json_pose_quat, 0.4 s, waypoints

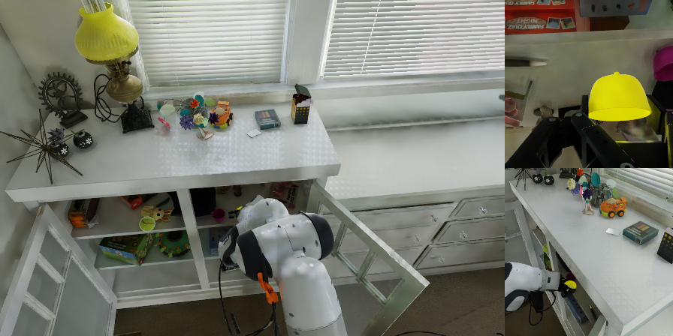R 735 -105 -285, 67 -14 -73, 28 96 8, 57. Camera -16 192 793, 64 -29 -71, -41 -91 1
{"arm": {"position": [0.735, -0.105, -0.285], "rotation": [0.369, 0.148, 0.917, -0.015], "gripper": 0.057}}

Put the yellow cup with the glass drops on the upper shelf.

{"arm": {"position": [0.802, -0.164, -0.328], "rotation": [0.396, 0.132, 0.908, -0.033], "gripper": 0.017}}
